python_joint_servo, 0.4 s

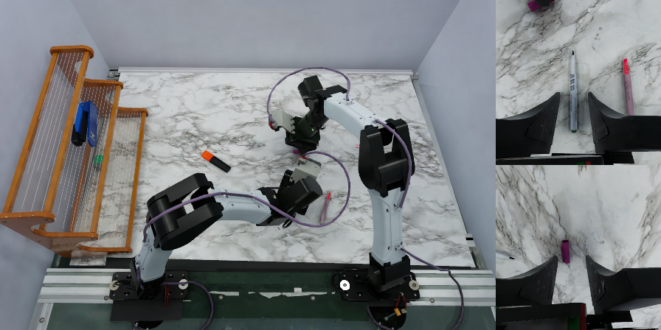R joints 19 127 102 -55 -18 -69, 423 -130 29, 3 36 -93, 100 -1 3, 48. L joints -67 115 66 2 -29 -27, 255 -101 19, 68 -35 -64, -46 -89 0, 46. Camera -165 39 951, 49 0 -87, 0 -100 0
right.servo_j([0.335, 2.212, 1.781, -0.962, -0.314, -1.204])
right.gripper.move(0.048)
left.servo_j([-1.165, 2.001, 1.148, 0.040, -0.499, -0.474])
left.gripper.move(0.046)

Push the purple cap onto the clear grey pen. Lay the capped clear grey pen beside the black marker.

right.servo_j([0.343, 2.232, 1.748, -0.942, -0.314, -1.204])
right.gripper.move(0.049)
left.servo_j([-1.172, 2.011, 1.134, 0.057, -0.511, -0.482])
